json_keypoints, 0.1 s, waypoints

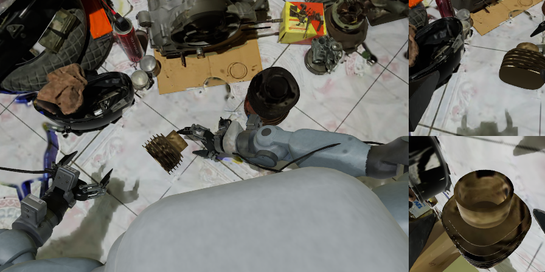R 285 48 85, 25 78 -57, -59 -35 -73, 101. L 254 276 283, 61 -46 -64, -60 -80 0, 101. Camera 107 22 1186, 17 -3 -99, -20 -98 0
{"right": {"points": [254.9, -45.6, 154.3, 321.0, 68.7, 129.5, 249.7, 27.0, 41.4]}, "left": {"points": [180.7, 331.8, 360.0, 217.6, 228.0, 283.0, 290.8, 324.5, 283.3]}}

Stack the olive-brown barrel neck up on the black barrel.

{"right": {"points": [266.6, -26.2, 141.4, 332.2, 87.8, 113.6, 258.3, 44.6, 27.4]}, "left": {"points": [181.5, 333.3, 359.9, 216.9, 228.5, 283.4, 291.4, 324.2, 282.9]}}
